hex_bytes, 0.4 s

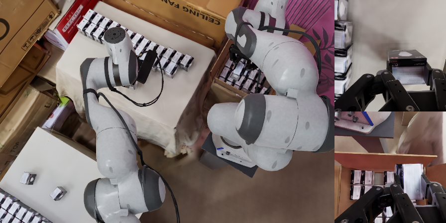R 276 1195 421, -16 91 -38, -89 4 46, 32. L -142 1281 408, 6 99 -11, -36 -8 -93, 45. Camera 1362, 0 98 21, 100 0 0

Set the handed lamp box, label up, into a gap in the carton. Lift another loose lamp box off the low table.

65B6A29CD8037CD82EA307FC8038018008008007DC
